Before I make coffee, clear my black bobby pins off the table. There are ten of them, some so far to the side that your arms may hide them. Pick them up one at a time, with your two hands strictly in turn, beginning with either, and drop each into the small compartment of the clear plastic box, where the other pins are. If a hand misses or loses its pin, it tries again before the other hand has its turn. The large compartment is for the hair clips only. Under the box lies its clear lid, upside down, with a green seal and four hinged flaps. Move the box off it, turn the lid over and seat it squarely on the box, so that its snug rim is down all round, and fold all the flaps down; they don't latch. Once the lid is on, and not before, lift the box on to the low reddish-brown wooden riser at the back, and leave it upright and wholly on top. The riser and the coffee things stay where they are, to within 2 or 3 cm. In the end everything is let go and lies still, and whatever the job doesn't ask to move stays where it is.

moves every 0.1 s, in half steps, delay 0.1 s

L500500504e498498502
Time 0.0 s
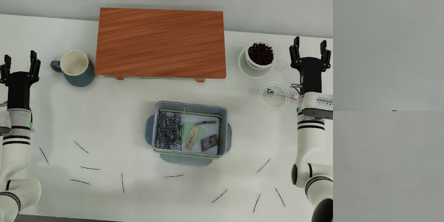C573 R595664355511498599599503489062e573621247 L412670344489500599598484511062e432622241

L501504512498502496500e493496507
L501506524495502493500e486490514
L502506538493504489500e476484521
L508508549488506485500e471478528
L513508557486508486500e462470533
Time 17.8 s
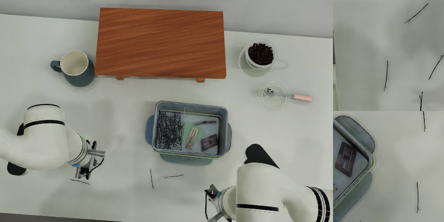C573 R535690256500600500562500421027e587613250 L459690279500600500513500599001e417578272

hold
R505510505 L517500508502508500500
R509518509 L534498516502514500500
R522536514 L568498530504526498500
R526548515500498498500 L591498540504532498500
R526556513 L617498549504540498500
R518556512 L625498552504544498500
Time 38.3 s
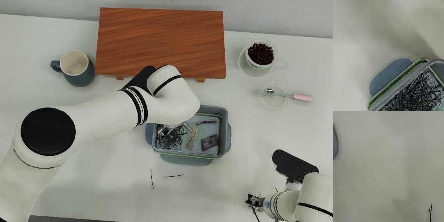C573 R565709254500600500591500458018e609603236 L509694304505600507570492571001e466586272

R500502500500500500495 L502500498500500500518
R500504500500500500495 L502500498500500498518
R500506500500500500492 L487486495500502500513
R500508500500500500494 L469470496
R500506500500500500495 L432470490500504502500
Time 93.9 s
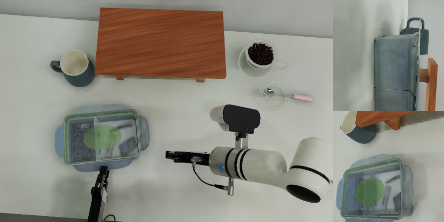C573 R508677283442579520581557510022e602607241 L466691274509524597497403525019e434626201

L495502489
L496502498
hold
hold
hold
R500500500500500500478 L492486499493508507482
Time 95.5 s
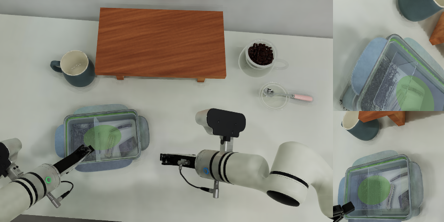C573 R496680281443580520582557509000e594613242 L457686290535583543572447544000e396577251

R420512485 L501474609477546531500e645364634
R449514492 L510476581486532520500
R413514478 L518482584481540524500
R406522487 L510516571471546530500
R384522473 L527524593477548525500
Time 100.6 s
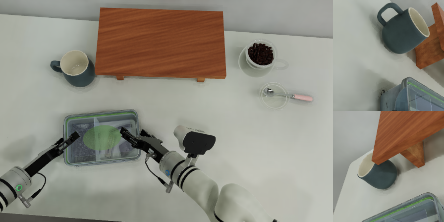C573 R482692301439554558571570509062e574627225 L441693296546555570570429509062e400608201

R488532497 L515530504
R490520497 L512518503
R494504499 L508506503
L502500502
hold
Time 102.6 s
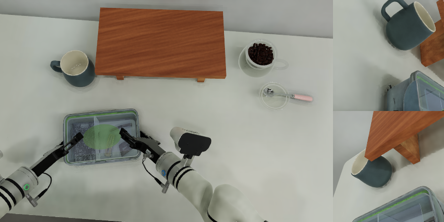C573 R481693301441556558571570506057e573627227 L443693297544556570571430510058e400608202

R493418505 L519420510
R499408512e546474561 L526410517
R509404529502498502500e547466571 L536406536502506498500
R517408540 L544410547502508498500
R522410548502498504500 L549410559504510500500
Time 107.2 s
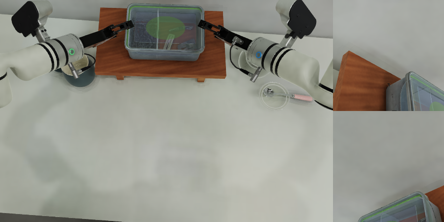C573 R532655353445553565570571501062e600581265 L474657352557553562569428497062e407582264

R560484432 L431474442498494504500
R534492464 L460486470
R518502486 L479498492
R508502499 L490500503
L496500502
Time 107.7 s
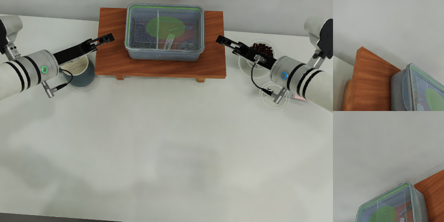C573 R539653344447554565571571499062e611579254 L466654345555554563570429499062e396577256

L496500502
L494500503
hold
hold
hold
hold
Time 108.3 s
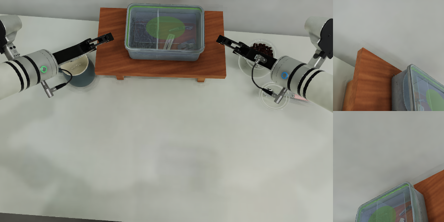C573 R539653344447554565571571499062e611578254 L466653345555554564571429499062e396577256

hold
hold
hold
hold
hold
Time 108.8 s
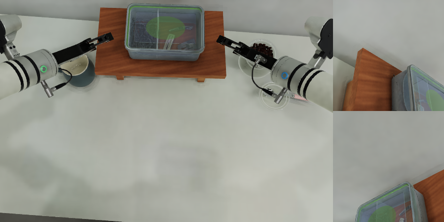C573 R539653344447554565571571499062e611578254 L466653345555554564571429499062e396577256

hold
hold
hold
hold
hold
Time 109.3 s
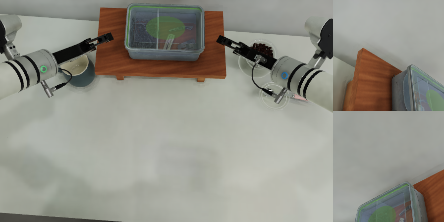C573 R540653344447554565571571499062e611578254 L466653345555554564571429499062e396577256

done
